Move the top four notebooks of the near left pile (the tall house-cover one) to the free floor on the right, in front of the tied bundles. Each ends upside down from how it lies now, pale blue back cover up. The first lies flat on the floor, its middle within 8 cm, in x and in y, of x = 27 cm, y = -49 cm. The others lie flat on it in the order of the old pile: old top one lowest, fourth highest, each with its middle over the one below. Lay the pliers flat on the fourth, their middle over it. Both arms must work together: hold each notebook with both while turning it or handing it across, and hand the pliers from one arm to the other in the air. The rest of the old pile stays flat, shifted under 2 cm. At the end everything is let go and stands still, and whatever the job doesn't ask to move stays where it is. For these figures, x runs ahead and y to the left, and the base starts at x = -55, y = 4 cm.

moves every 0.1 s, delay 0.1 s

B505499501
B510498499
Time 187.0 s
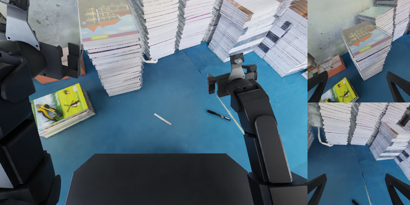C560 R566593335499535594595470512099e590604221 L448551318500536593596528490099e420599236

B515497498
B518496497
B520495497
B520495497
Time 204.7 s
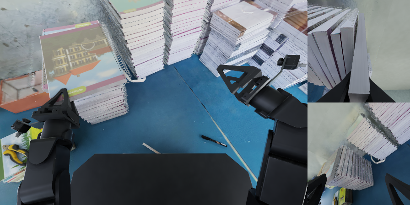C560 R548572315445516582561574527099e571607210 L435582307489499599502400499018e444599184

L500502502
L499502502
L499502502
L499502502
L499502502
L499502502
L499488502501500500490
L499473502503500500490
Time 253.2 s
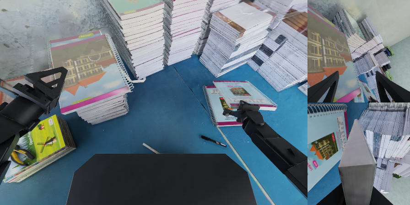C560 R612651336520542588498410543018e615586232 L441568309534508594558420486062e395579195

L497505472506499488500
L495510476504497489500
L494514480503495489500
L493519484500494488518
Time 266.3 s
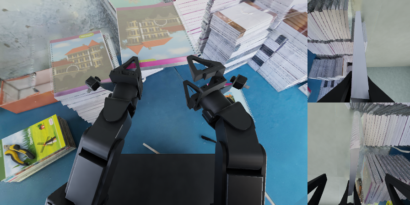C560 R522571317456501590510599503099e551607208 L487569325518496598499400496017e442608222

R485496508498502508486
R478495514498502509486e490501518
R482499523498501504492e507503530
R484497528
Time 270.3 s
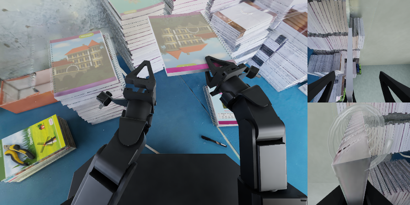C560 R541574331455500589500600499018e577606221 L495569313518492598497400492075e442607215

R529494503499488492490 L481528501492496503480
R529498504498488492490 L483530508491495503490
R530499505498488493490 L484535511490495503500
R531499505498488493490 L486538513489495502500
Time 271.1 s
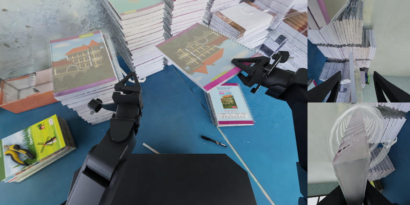C560 R561577330430519569521598494018e609592225 L484581317507505600500400505054e440607211

R518496505498493496490 L491526511493497501500
R518496508500497497490 L493522509494497502500
R508496506 L494521508494498502500
R502495505 L495519508494498501500
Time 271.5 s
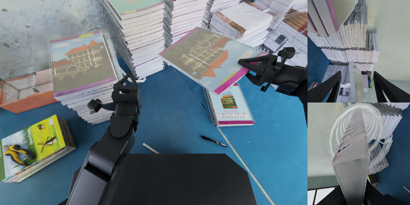C560 R566578330426524563526596494018e614588227 L482585319503509600500400509054e441607212

R500493504 L494520507494498501500
R500493504 L495520507494498501500
R500493504 L495520507494498501500
R500493504 L495519507494498501500
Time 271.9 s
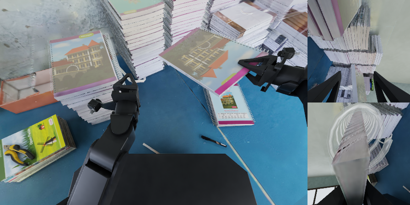C560 R566578330426524563526596494018e614587227 L481587321501512599500401512054e442607212

R501494504 L495518506495498501500
R500497502 L496515504496499500500
L498514503496500500500
L498513503496500501500
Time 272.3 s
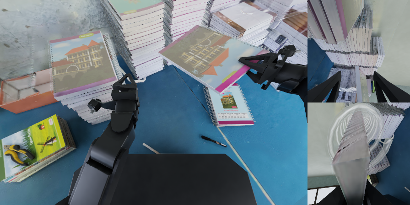C560 R567577331426523563525597495018e614587228 L480589322499514599500401514054e442607213

L498513503496500501500
L498512503496500501500
L499509502
L499505501
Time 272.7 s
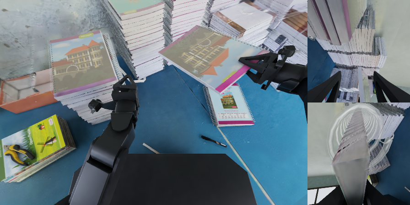C560 R566577331425523563525597495018e614587228 L479591322499516599500401516054e442607213

L500503500
hold
hold
hold
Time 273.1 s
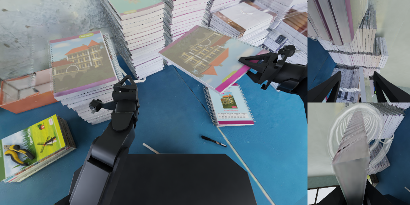C560 R566577331425523563525597495018e615587228 L479592323499517599500401517054e442607214

R511503499501495493490 L500500510499500500500
R522508497503491486490 L500500520498500500500
R533514499502491482490 L500497527498499500500
R537517501501493483490 L502497526498499499500
R534517501502492483490 L503499525498500499500
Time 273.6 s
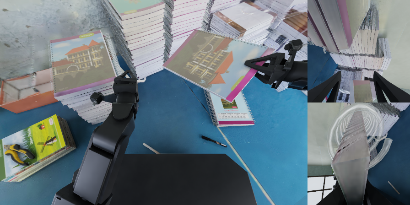C560 R573579329422533553542591505018e622580228 L479593330498520598501402520054e443608221

R533515500502492484490 L502500526497500500500
R534515501502493484490 L500499524497499500500
R535515501502493483490 L500497522498499499500
R536515500501493483490 L496498512
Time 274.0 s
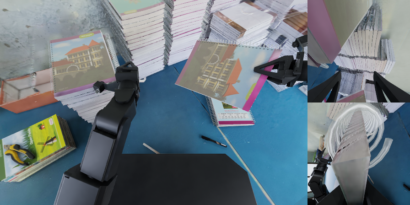C560 R584585328423548543560578519018e629572230 L479593340498524597501403524054e446608231

R536514500502493484490 L490498505e490497506
R537513501502493484490 L485498497e485497499
R537514501501493484490e517468507 L479494495
R537513501502494484490e518465507 L478494492
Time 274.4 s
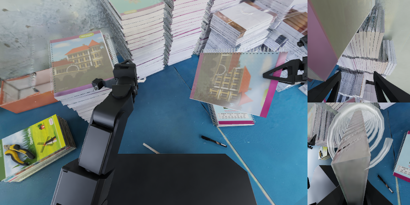C560 R594590327430563534572561534018e633564232 L476593342499526597499403526054e444608233

R540513499501494483490 L480494491
R539514500502494483490 L479498489
R536513500502493484490 L474498489
R537512499502494485490e509475507 L470499489500498502500
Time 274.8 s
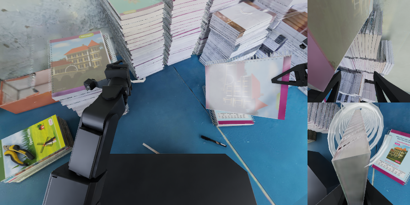C560 R606595325442577527577540549018e638555235 L472592340501525597498403525054e440607231

R539511500503495484490e509474506 L468499490500497503500
R542511498502494482490 L467499491500497503500
R539511499502495484490 L469498491500497502500
R533510500504497486490 L468498490500497503500e489496484
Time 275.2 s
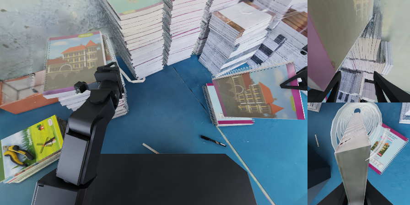C560 R617600324458588524575519563018e640549238 L465592337502526597498403526055e435606226

R530509499506498487490 L470498490500497503500
R527508498508499487490 L469498490500496503500
R525509495509501488490 L469499490500497503500
R518510491509502488490 L474498485500497503500
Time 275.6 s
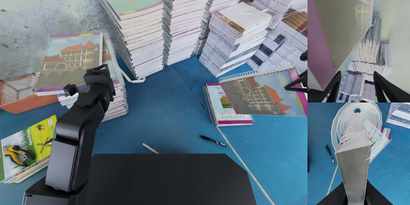C560 R626605325473591531572498569018e640549236 L458592334502526597498404526055e432606222

R511508492511502490490 L479499480500497503500
R505505494515503491490 L486498475
R502504496517505492490 L490499472
R497506495516504492490 L491499472501500501500
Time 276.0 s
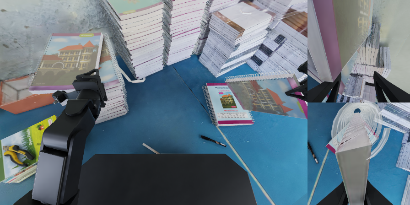C560 R630609323487587548572475565018e640552227 L452592327499526596499404526055e429604214

R492509496516504493490e494512473 L491497474
R490510498516503493490e492515477 L485500476502502501509
R490510498514501491490 L481500478503504501509
R493510502514501490490 L474505479502504502505
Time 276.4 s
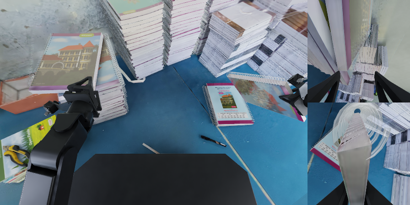C560 R627615323498576565570455555018e637558218 L448592319501522597499403523060e425601203

R493509504513500489490 L473507481503504501500e486482467
R491513505510498488490 L470511483502504501500e489482469
R489517505508496487490 L469515483501503501500
R488519507507495487490 L469513483501503502500
